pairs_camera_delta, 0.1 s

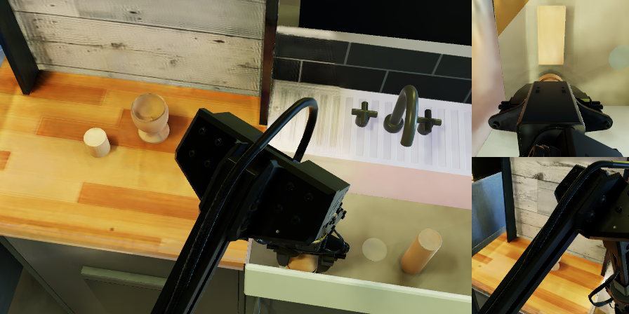R 88 132 767, 0 50 87, 99 13 -7, 40. Camera 764, 0 -50 -87

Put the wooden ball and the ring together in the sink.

position x=+5 y=+4 z=+8 rotation rx=+0.3 ry=+0.4 rz=+0.5 grip=-12
